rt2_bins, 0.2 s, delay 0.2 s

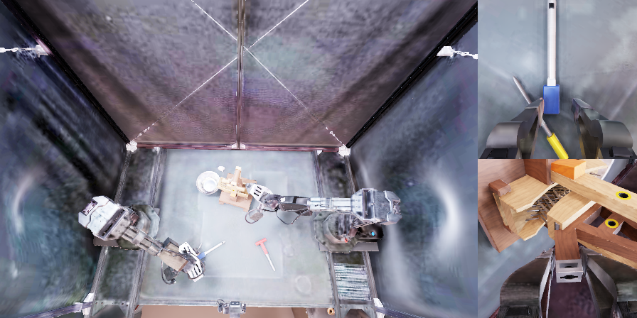R 166 -55 140, 50 57 -65, 17 68 72, 22. L -132 157 24, 10 -17 -98, -85 -53 1, 32. Camera -165 3 1142, 42 -1 -91, 1 -100 1

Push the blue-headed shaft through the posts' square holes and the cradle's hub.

0 128 128 128 128 128 128 217 128 130 140 128 129 126 127
